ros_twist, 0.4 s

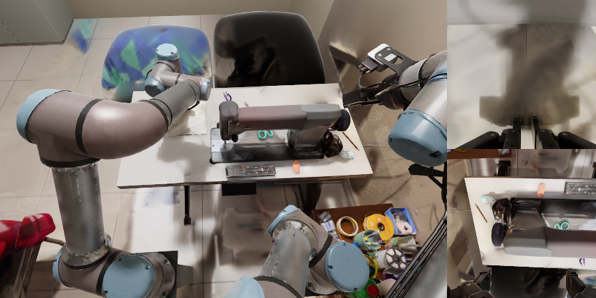R 371 -336 425, 49 -2 -87, 0 100 -2, 88. L 695 205 33, 0 0 -100, -3 100 0, 15. Camera 2 41 889, 48 -3 -88, -5 -100 0

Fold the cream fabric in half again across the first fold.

right_twist: {linear: {x: 0.000, y: 0.000, z: 0.000}, angular: {x: 0.00, y: 0.00, z: 0.00}}
right_gripper: {position: 0.088}
left_twist: {linear: {x: 0.001, y: 0.000, z: -0.010}, angular: {x: 0.00, y: 0.00, z: 0.00}}
left_gripper: {position: 0.015}
